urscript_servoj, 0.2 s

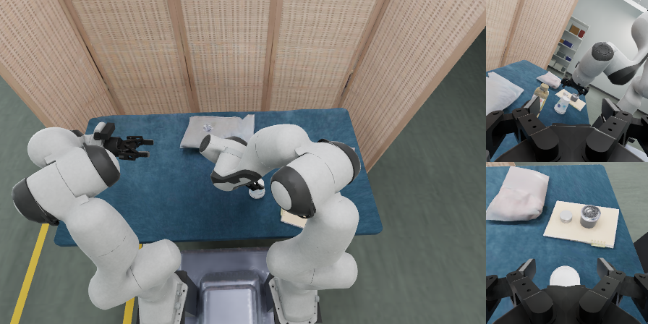R joints -12 12 43 -136 -43 110 107, 398 -151 143, -4 -65 -76, -100 5 1, 85. L joints 27 18 7 -120 -60 72 73, 461 280 299, -1 -99 -12, -89 -5 45, 85. Camera -171 -34 1225, 51 -3 -86, -5 -100 1
servoj([-0.2156, 0.2033, 0.7452, -2.3722, -0.7478, 1.9231, 1.8723]) # right
rq_move(1) # right
servoj([0.4751, 0.3084, 0.1142, -2.0906, -1.0511, 1.2548, 1.2775]) # left
rq_move(0) # left

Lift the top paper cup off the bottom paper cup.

servoj([-0.1239, 0.3821, 0.7221, -2.2142, -0.7607, 1.7467, 2.0400]) # right
rq_move(0) # right
servoj([0.4944, 0.2956, 0.1160, -2.0858, -1.0384, 1.2358, 1.4342]) # left
rq_move(1) # left
